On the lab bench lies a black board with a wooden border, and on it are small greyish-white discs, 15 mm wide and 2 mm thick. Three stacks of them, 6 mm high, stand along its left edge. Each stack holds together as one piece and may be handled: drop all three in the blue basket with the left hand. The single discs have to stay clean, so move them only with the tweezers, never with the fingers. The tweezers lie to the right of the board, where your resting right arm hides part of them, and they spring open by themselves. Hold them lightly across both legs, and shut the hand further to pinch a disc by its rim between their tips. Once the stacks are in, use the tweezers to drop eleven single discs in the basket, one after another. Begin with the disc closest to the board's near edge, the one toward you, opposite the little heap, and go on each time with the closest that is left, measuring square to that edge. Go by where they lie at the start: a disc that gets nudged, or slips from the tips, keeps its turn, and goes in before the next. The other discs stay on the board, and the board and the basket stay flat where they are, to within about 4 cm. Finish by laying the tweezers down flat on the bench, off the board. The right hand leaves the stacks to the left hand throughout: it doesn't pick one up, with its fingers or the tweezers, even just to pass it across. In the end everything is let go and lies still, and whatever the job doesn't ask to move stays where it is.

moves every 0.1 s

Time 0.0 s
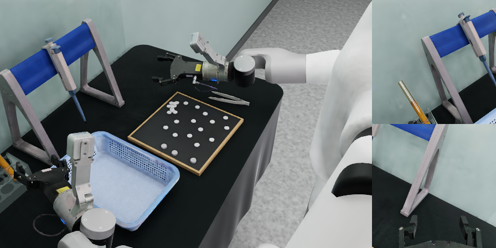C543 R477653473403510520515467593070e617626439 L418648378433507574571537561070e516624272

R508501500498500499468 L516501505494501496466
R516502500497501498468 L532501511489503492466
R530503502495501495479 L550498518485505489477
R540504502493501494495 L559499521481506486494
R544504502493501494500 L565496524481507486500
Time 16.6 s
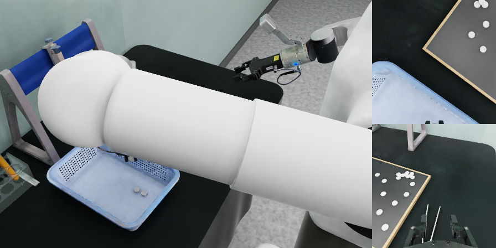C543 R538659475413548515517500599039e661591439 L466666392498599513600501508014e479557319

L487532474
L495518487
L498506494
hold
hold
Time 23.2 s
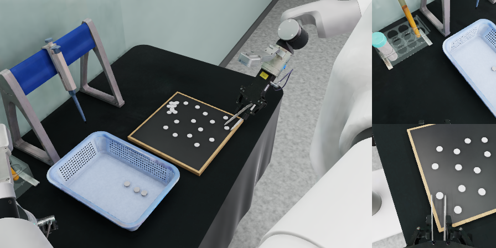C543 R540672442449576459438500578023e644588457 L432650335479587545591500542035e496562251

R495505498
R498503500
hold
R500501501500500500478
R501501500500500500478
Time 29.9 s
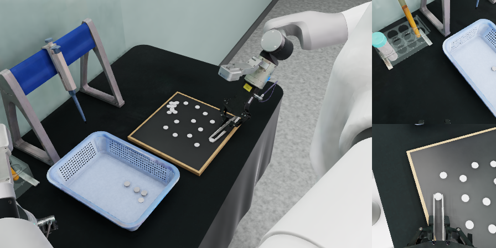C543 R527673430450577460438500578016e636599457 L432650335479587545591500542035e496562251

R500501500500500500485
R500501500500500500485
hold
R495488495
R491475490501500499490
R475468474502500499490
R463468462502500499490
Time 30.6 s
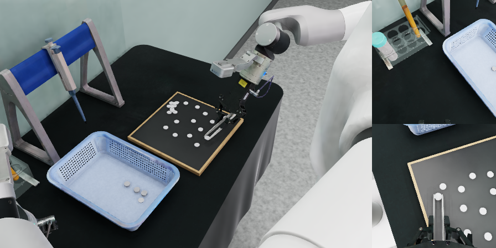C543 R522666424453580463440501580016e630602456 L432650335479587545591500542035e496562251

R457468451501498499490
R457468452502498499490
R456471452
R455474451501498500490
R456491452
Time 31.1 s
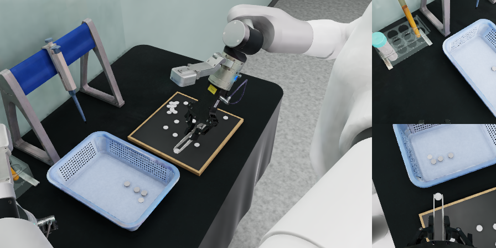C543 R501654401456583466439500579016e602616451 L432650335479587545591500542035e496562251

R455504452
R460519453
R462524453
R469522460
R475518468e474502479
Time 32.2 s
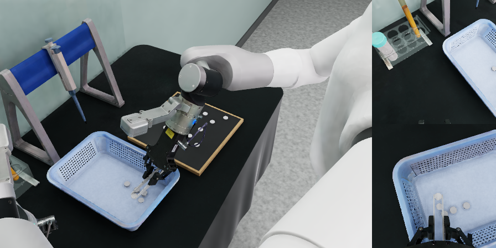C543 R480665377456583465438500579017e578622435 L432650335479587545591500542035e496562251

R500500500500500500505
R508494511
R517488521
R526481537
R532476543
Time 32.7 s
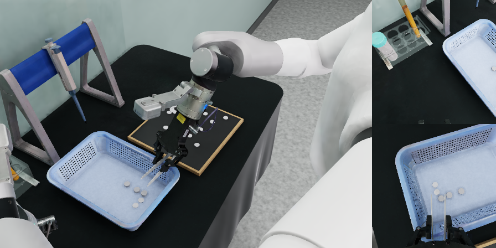C543 R487659386456583464437501578022e586619443 L432650335479587545591500542035e496562251

R535478549
R536482549e545472538
R538496550e551470534
R537506553
R540514551500501500500
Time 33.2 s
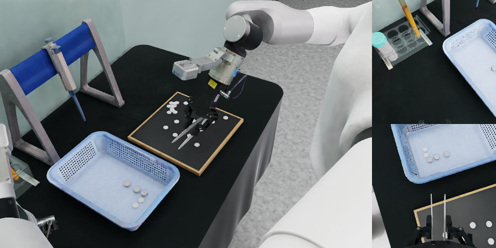C543 R505655410455582464437500578022e608606459 L432650335479587545591500542035e496562251

R540516551
R541518551
R541518550500501499500
R541518550
R542519551
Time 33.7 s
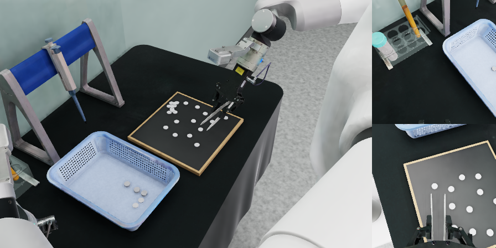C543 R524662434454580463437500578022e631590463 L432650335479587545591500542035e496562251

R541518551500501499500
R542518551
R536516544
R530514535500501499500
R518509518
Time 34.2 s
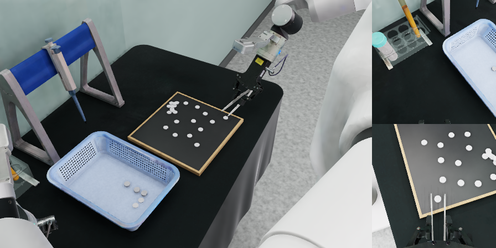C543 R539668454453580463438500578022e638578463 L432650335479587545591500542035e496562251

R510505507
R503501499
R502501500
R502501500
R502501500
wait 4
R497506497
R493512494
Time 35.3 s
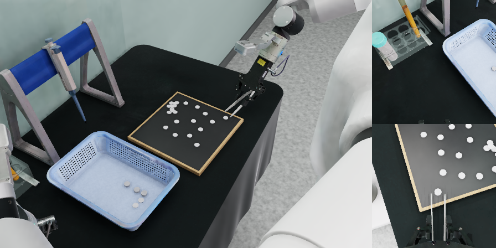C543 R540671455454581463438500578022e639578462 L432650335479587545591500542035e496562251

R492511493
R494507497
R496502500
R498500500
R498500500500501501478
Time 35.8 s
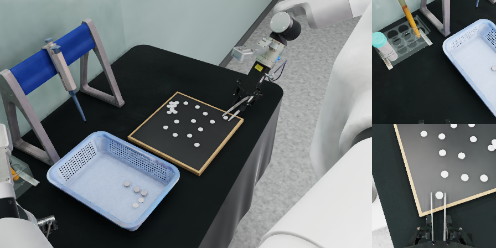C543 R539673454453580463438500579019e637581462 L432650335479587545591500542035e496562251

R498501500500501501478
R499501499500500500485
R500500499500500500485
R500500499500500500485
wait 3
R493488493
R487475486
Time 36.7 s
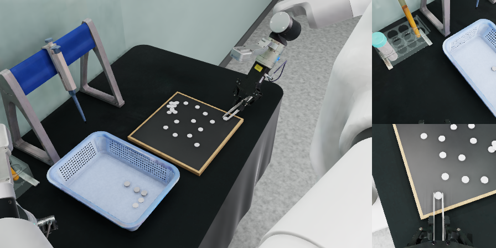C543 R538671451454581463439501579016e636582462 L432650335479587545591500542035e496562251

R470472469501499500490
R458476457502499499490
R450477446501498501490
R450476448501499501490
R451477447501499501490
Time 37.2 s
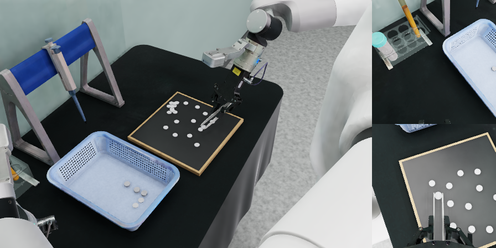C543 R519662430457584466439501580016e624595462 L432650335479587545591500542035e496562251

R451477446501498501490
R451478446501498500490
R451478447
R451485447
R452493447500499501490
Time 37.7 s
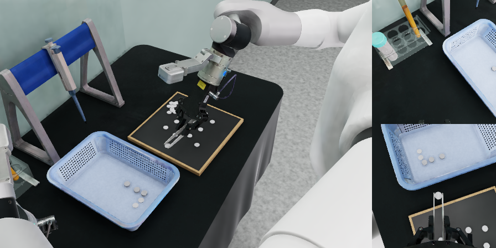C543 R496655405459585468439500579016e596610455 L432650335479587545591500542035e496562251

R456510448
R458523450
R467527458
R473523465e471505476
R485512482e484499489
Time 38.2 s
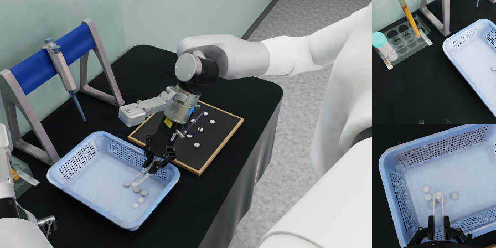C543 R479665384459585467438501579016e576617440 L432650335479587545591500542035e496562251

R495503495
R498498500
R498498500
R498498500
R498498500
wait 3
R500499500500500500514
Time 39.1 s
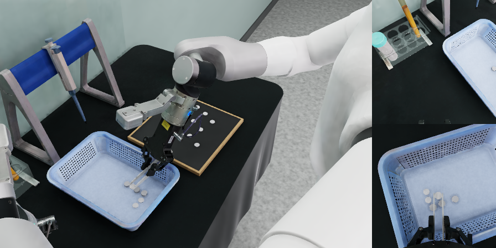C543 R478665384459585467438500579016e576617440 L432650335479587545591500542035e496562251

R500499500500500500505
R509492509
R519485519
R529478534
R536474540
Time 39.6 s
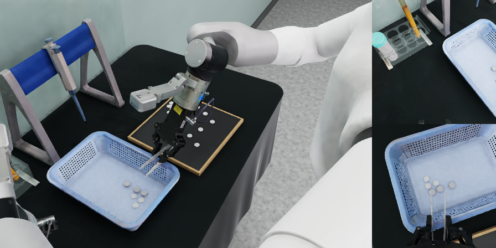C543 R487658392459585466438501578022e584613448 L432650335479587545591500542035e496562251

R539482544e543475538
R542491545e549471535
R542509548
R541523545500501501500
R543532543
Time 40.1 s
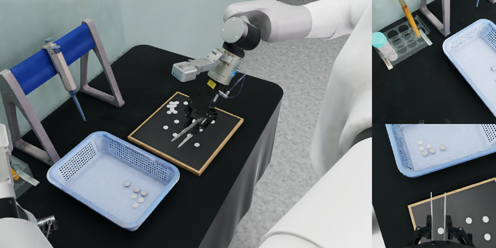C543 R506659414456583466438499578022e608602461 L432650335479587545591500542035e496562251

R544534542499501499500
R536528535
R531525531
R517514516
R508507506
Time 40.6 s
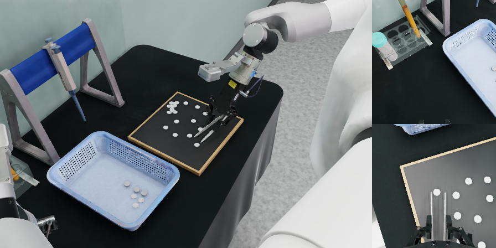C543 R518669427456583466438500579022e623595463 L432650335479587545591500542035e496562251

R503502500
R503502500
R503502500
R503502500
R502501500
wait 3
R497506496501500499500
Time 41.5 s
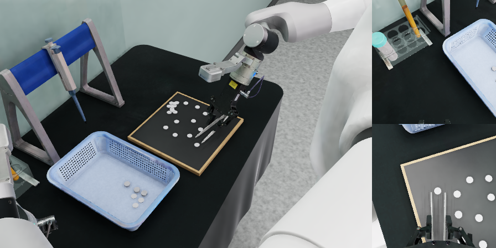C543 R519670427457584466438500579022e623595463 L432650335479587545591500542035e496562251

R493511493502500498500
R492509494
R494505498
R496502500
R497500500
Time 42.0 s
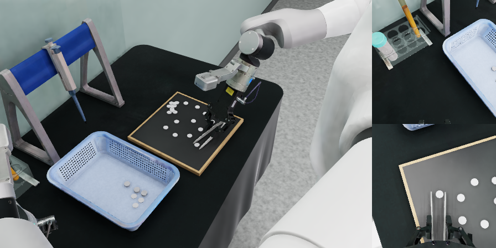C543 R518673425458585467438501579022e620598462 L432650335479587545591500542035e496562251

R498500500500500500478
R498501501500500500478
R498500500500500501485
R498500500501500501485
R499500500500500500485
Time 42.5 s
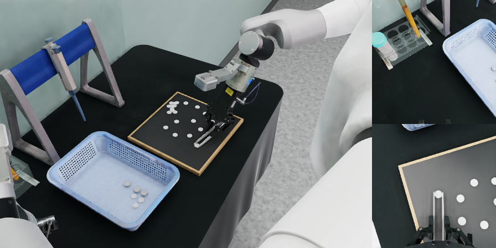C543 R517673425458585467438500579016e620598462 L432650335479587545591500542035e496562251

hold
hold
hold
hold
R494485495501500500490
R489471490
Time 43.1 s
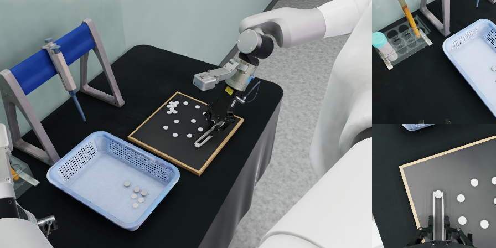C543 R517671424460586468439501579016e617598462 L432650335479587545591500542035e496562251

R473461474502499499490
R463462462503499497490
R455461451502498499490
R455464453503499499490
R454483452
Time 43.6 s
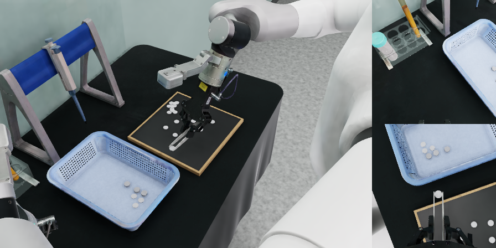C543 R498654404464589471439501579016e592602459 L432650335479587545591500542035e496562251

R453500455502498501490
R457517453
R459525454e450506467
R466524460e459500471
R472520469
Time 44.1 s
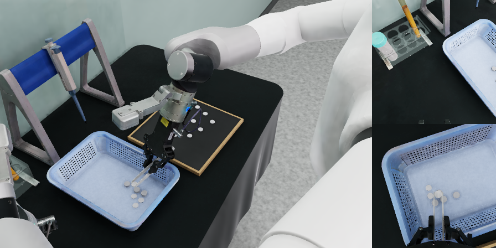C543 R478663382464589471438501579016e567603447 L432650335479587545591500542035e496562251

R484510484
R496503495
hold
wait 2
R499499501501501500514
R499499501501501500505
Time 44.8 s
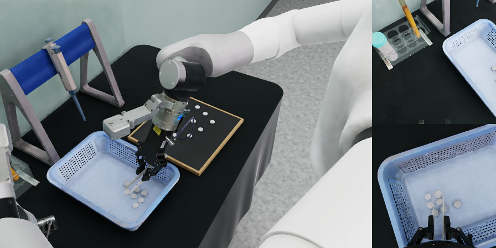C543 R475665380464589472439499579021e565603444 L432650335479587545591500542035e496562251

R509493509
R519488521e516483526
R527481538e527473538
R531475549
R535477552
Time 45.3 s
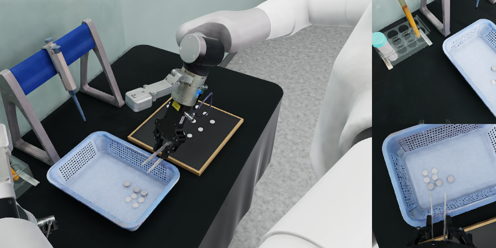C543 R488656394464589471438501579022e576594457 L432650335479587545591500542035e496562251

R537482551
R537497552e551469528
R538509553500500501500e553471522
R540516554
R540518554
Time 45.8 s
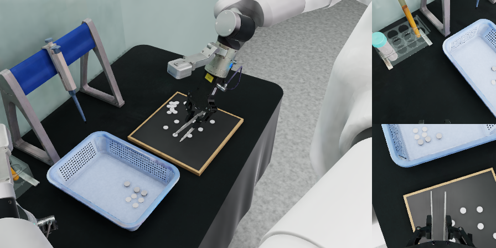C543 R506657419463588470437500578022e601582468 L432650335479587545591500542035e496562251

R540519551501502500500
R540519552
R541520551500501500500
R540521552
R535518545500502499500
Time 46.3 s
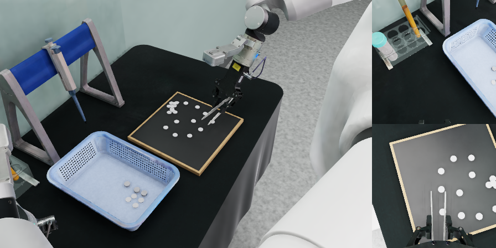C543 R525666443461587469437499577022e622576468 L432650335479587545591500542035e496562251

R529515537
R516509520
R507505508
hold
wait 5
R497505498
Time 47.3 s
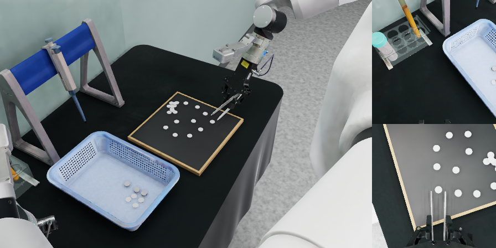C543 R531669451462587470438500578022e626575468 L432650335479587545591500542035e496562251

R493511495501501498500
R494511494
R496507495
R498504499
R498501498
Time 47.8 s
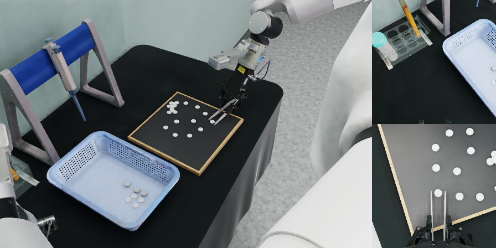C543 R529673449463588471439500579022e623576468 L432650335479587545591500542035e496562251

R499501499499499501478
R499501499500499501478
R500501500500500500485
R500501499500500499485
R500501499500500499485
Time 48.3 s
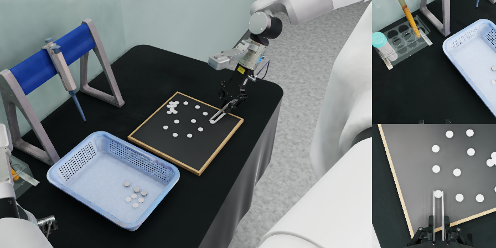C543 R529673449463588471438500579016e623577468 L432650335479587545591500542035e496562251

hold
hold
hold
R495488494
R491476489
R473472473501499501490
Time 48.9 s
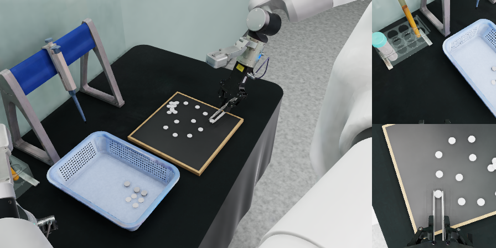C543 R527668446465589472439501579016e621576468 L432650335479587545591500542035e496562251

R461476462502500500490
R455477451501498500490
R455477453501498500490
R455477453502498500490
R455478453
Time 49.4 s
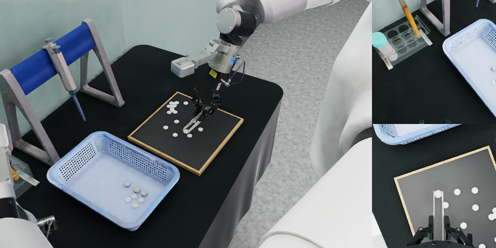C543 R507659423468591474439501579016e599581468 L432650335479587545591500542035e496562251

R455479452501499500490
R456480453501499499490
R455489452
R455499453
R460515454
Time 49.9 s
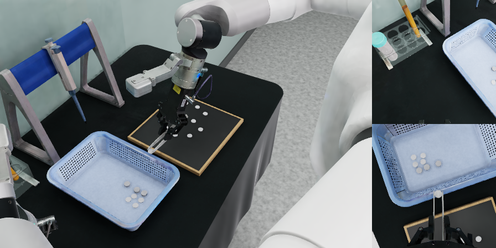C543 R486655401469592476438500579016e573588458 L432650335479587545591500542035e496562251

R462525455e455508467
R469526463e463502471
R475521474
R485509487
R495503495
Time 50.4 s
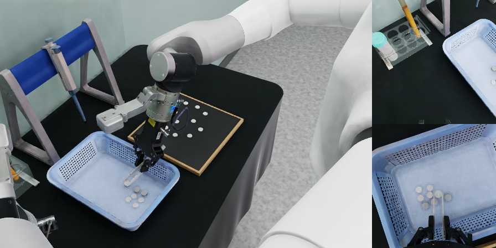C543 R474665386470592475438501578016e558591446 L432650335479587545591500542035e496562251

hold
hold
hold
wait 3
R499499500500500500514
R500499500500500500505
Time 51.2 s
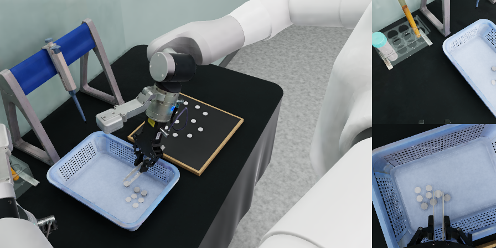C543 R474665387469592475438501579020e559590447 L432650335479587545591500542035e496562251

R509492510
R517485520e515481522
R525475535e527471533
R531470544
R536478548
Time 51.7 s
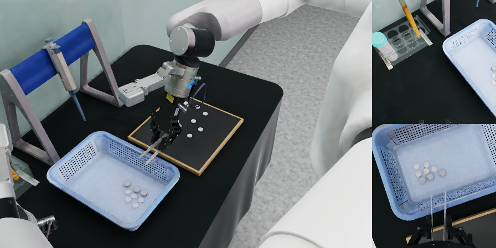C543 R486656400470592475438501578022e571582458 L432650335479587545591500542035e496562251

R538487548
R540503548
R539513548500501501500e550483519
R541520547e550487515
R541520548500501501500
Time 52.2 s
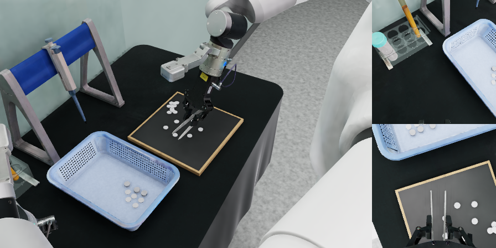C543 R505659423468591474437500578022e595575469 L432650335479587545591500542035e496562251

R540520546
R542522546
R535519538499501500500
R529516533
R517509518
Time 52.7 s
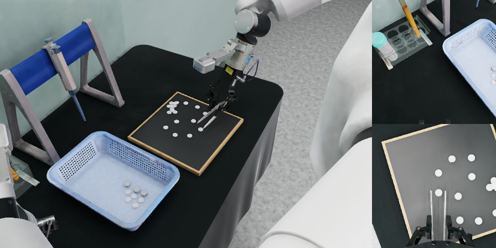C543 R521668442466590474438500578022e613573470 L432650335479587545591500542035e496562251

R507504507
hold
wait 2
R497505497
R493511494
R494511494
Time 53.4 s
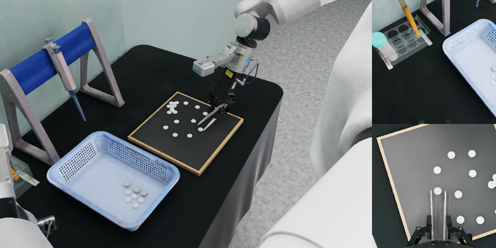C543 R520671441466590474438500579022e612574470 L432650335479587545591500542035e496562251

R497508496
R499504499
hold
R500501500499500500478
R500501500499500500478
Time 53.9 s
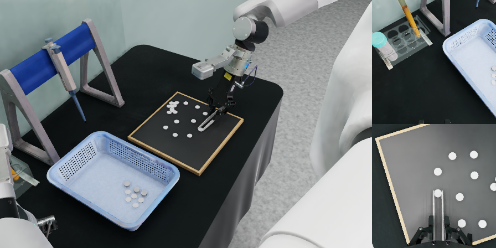C543 R520672441466590473438500578016e611575470 L432650335479587545591500542035e496562251

R500501499500500500485
R500501499500500500485
R500501499500500500485
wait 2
R495487493
R490474487
